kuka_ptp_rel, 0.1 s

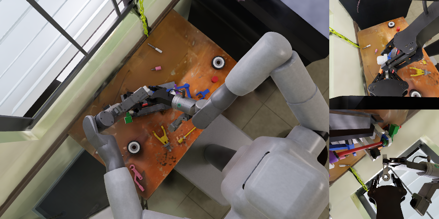R joints 118 7 -140 -114 16 58 5, 502 2 238, 84 22 -50, 14 80 58, 44. L joints -93 25 114 -58 -56 -2 -64, 514 35 190, -10 -63 -77, -97 25 -8, 8. Camera 368 78 1330, 3 -6 -100, -78 -62 1

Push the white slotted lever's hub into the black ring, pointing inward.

R: PTP_REL {A1 1.46, A2 0.90, A3 0.38, A4 -2.63, A5 0.30, A6 1.06, A7 0.25}
R: GRIP(44.3)
L: GRIP(0.0)
